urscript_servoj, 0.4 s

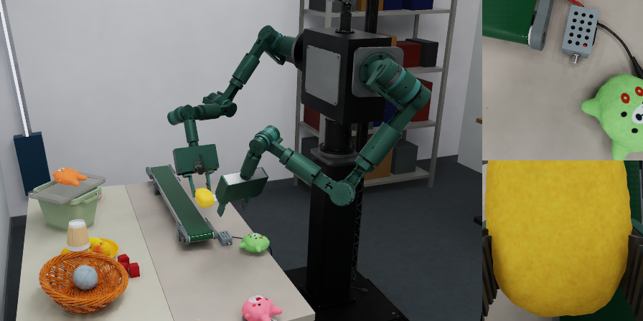R joints -51 88 73 -61 39 83 -60, 474 -28 164, -1 50 -87, 100 0 -1, 49. L joints 53 86 -62 -87 -37 91 28, 422 149 168, 11 -48 -87, -98 -20 -2, 79. Camera 952 1674 927, -33 -88 -34, -94 35 0
servoj([-0.8951, 1.5391, 1.2654, -1.0645, 0.6832, 1.4420, -1.0488]) # right
rq_move(97) # right
servoj([0.9310, 1.4979, -1.0793, -1.5245, -0.6429, 1.5857, 0.4882]) # left
rq_move(2) # left

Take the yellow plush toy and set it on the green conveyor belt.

servoj([-0.9670, 1.3149, 1.3633, -1.1455, 0.8361, 1.5225, -1.1966]) # right
rq_move(111) # right
servoj([1.4936, 1.5806, -1.0933, -1.8894, -0.1471, 1.2882, 0.1602]) # left
rq_move(0) # left
